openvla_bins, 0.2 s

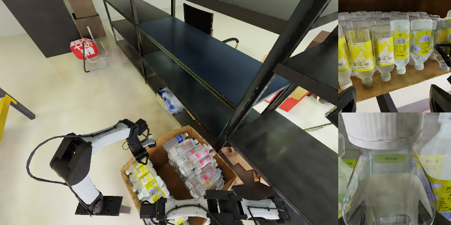R -36 537 733, -5 57 82, -59 -68 44, 52. L -148 258 745, 23 82 53, 55 34 -76, 72. Camera 791, -1 -62 -78

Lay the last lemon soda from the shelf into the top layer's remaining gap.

129 132 134 129 129 127 86 128 128 128 128 128 128 189
